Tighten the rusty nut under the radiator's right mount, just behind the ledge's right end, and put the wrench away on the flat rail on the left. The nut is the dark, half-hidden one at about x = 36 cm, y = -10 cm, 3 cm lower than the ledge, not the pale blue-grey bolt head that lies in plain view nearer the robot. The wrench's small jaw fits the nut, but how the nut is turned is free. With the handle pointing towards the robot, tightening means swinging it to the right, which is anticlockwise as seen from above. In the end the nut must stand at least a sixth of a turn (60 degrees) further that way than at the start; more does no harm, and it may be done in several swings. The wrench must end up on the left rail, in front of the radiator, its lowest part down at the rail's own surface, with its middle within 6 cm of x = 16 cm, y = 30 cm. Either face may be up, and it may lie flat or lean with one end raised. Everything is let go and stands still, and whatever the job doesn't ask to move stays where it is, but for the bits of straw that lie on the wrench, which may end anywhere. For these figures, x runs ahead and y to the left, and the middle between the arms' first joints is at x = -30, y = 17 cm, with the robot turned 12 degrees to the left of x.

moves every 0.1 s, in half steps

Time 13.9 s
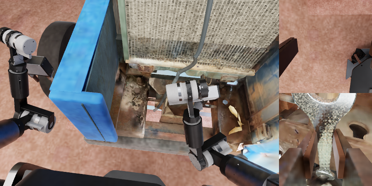C561 R566686349522591535403525496015e562690287 L387691375501600502599500487074e379685327

R564484481486524502490
R578482478484528502490
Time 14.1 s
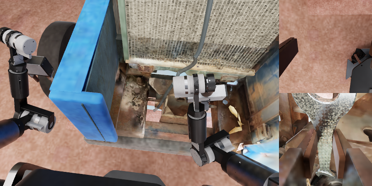C561 R573685347524593527403524504015e563688291 L387691375501600502599500487074e379685327

R584488479490532501490
R587494483496536500490
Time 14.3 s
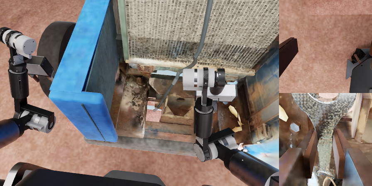C561 R582684344527594521404524516015e567687294 L387691375501600502599500487074e379685327

R571510488500534498490
R553520492504532498490
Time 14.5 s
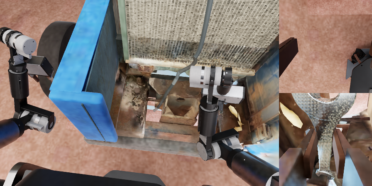C561 R589685343530594518407525528015e569688294 L387691375501600502599500487074e379685327

R528534495504522500490
R506542501502516500490
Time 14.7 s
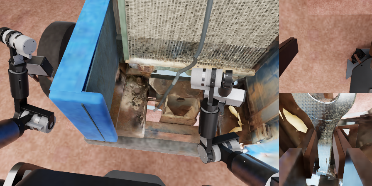C561 R591689343532593517410524535015e570691291 L387691375501600502599500487074e379685327

R496544502502510498490
R490542505502506498490e510524477
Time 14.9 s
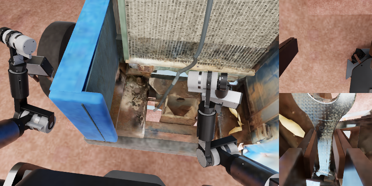C561 R590693344533593517411525539015e569693289 L387691375501600502599500487074e379685327

R492532505e517516486
R498522504
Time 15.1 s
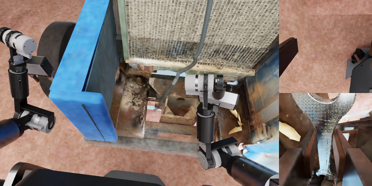C561 R590696344533593516411525539015e571695287 L387691375501600502599500487074e379685327

R498512502
hold
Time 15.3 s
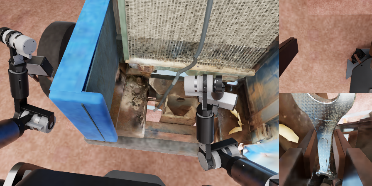C561 R590697344533593516411525539015e571695286 L387691375501600502599500487074e379685327

hold
hold
R497498506
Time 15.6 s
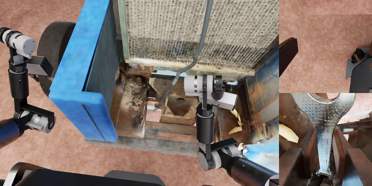C561 R590697345533593516411525539015e571695287 L387691375501600502599500487074e379685327

R493498513500500502490
R494498517
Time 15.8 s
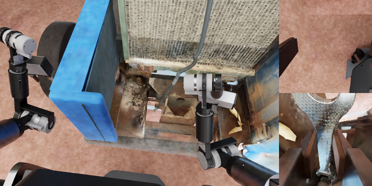C561 R589697346533593516411524539015e570694287 L387691375501600502599500487074e379685327

R496498517
R502500514500500502490
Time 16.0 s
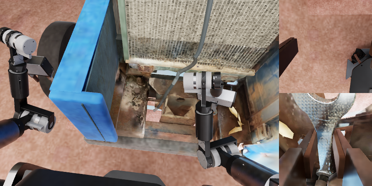C561 R589697348532593516411524539015e570694288 L387691375501600502599500487074e379685327

R507500511
R509500511
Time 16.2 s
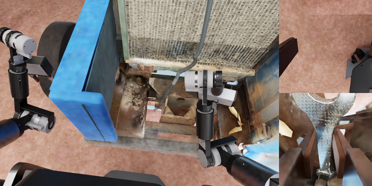C561 R589697349532593516411523539015e570693289 L387691375501600502599500487074e379685327

R509498511
R507498509
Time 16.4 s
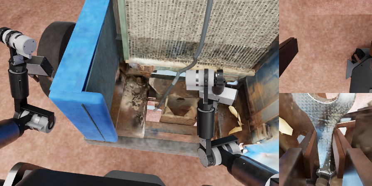C561 R590697350532593516411523540015e571693289 L387691375501600502599500487074e379685327

R507500507
R504500504
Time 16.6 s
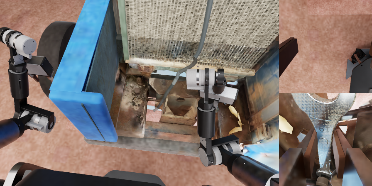C561 R591697351532593516411523540015e571693290 L387691375501600502599500487074e379685327

hold
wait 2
R506498499500492500490
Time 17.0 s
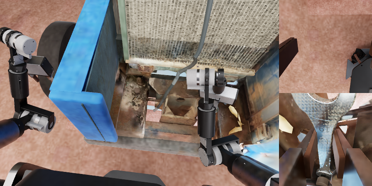C561 R591697351532593516411523539015e571693290 L387691375501600502599500487074e379685327

R512498497500484500490
R519498492498476500490
